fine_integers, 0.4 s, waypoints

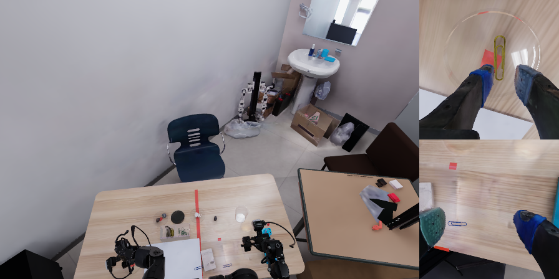R 229 -247 187, 45 29 -84, 13 -96 -26, 60. L 226 373 32, -5 13 -99, 92 38 0, 19. Camera -83 -59 1281, 67 -4 -74, -9 -100 -3
22921,-24660,18668,-27636,-931,-6941,5965,22626,37270,3220,-16800,-25197,-1169,1877

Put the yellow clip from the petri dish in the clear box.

22854,-24637,18625,-27713,-1041,-6784,5985,22237,37051,1468,-16823,-25278,-1069,1990
